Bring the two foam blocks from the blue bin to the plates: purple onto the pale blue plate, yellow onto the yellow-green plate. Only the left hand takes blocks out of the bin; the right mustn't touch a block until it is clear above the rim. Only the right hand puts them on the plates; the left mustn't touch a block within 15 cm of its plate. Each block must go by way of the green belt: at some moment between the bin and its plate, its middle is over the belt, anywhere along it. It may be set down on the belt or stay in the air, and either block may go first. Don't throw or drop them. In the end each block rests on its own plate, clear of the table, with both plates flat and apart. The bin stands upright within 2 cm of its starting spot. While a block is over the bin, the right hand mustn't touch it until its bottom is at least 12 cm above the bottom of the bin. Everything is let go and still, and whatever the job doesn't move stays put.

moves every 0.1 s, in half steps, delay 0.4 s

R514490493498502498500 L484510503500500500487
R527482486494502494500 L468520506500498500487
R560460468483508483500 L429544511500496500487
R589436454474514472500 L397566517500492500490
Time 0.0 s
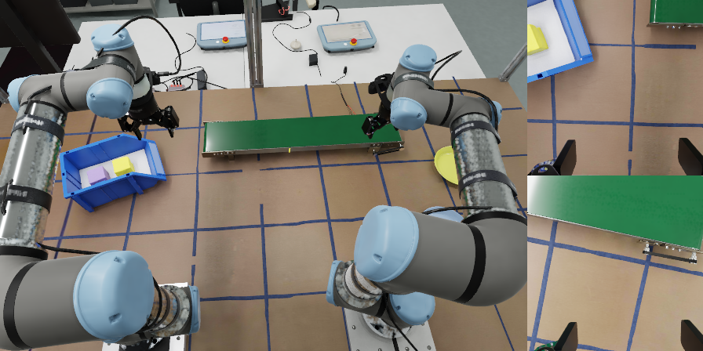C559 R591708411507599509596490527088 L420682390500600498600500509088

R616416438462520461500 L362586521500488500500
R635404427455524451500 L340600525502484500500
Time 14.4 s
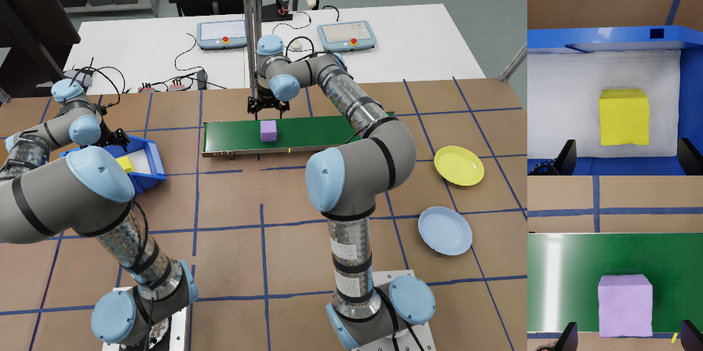C559 R499736448500600500600500507088 L360742413500600501593500537087

R500526498500502500460 L500536498498498500460
R500512498500502500460 L500520498498498500460
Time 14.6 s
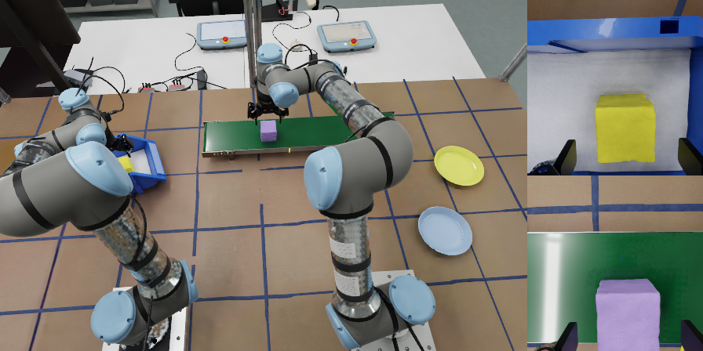C559 R499742448500600500600500507088 L360750414500600501593500537087

R500506498 L500510498
R500504498498500500460 L502506498498500500460
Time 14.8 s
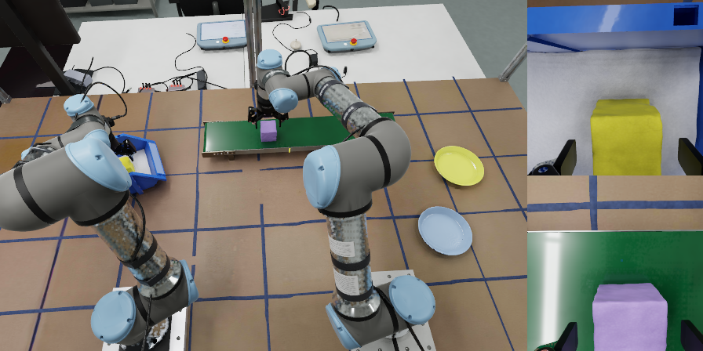C559 R499746448500600500600500507088 L360755414500600500593500537087

R500502498498500500460 L502506498500500500460
R500502498498500500460 L502504498500500500460
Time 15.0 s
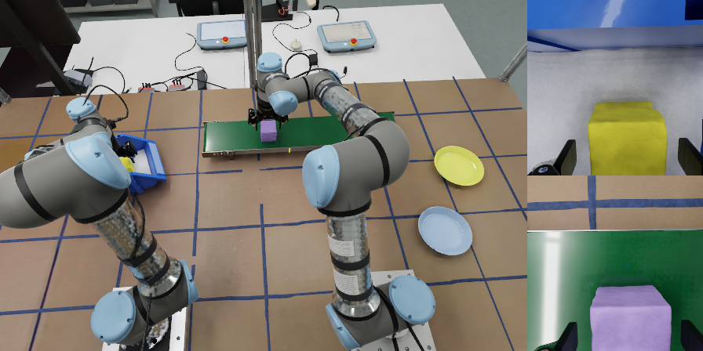C559 R499747448500600500600500506077 L360757414500600500593500538076

R500502498498500500460 L502504498500500500460
R500500500500500500460 L502502498500500500460
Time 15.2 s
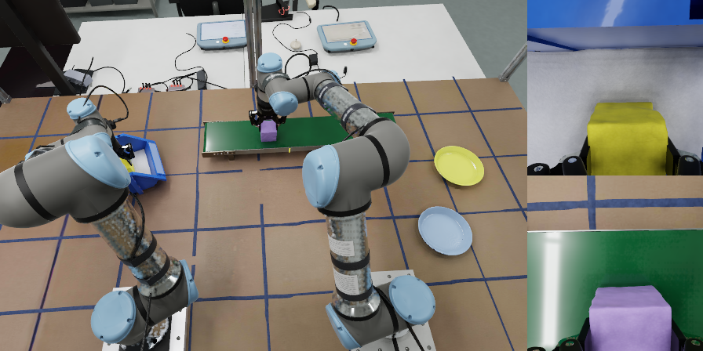C559 R499748448500600501600500506052 L360757413500600500593500538051

hold
R502478500 L500480500
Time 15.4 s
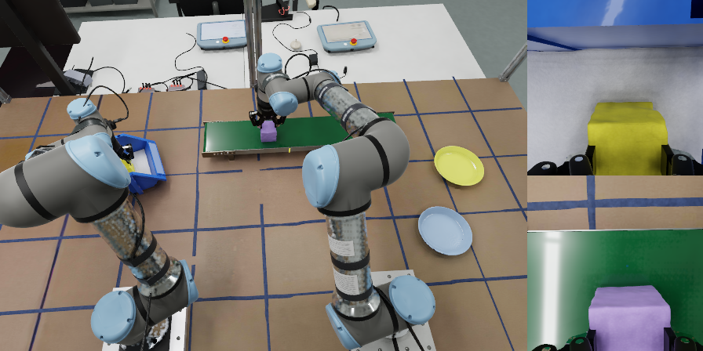C559 R499748448500600500600500506052 L360757413500600500593500538051

R504458498 L500458500
R527426484 L502406500
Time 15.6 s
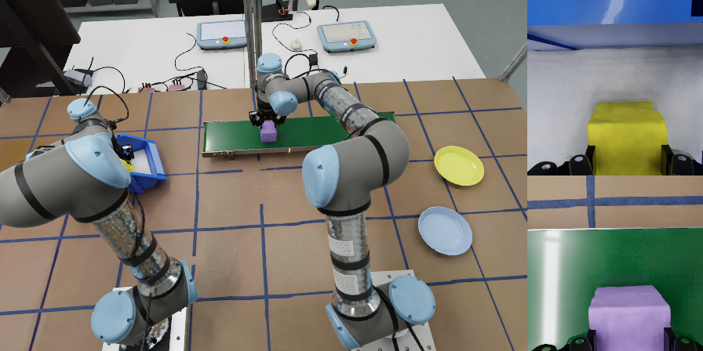C559 R499748448500600500600500506052 L360757413500600500593500538051

R550396469 L504360504
R594402442 L533332510500502500490
R632422417 L563318518
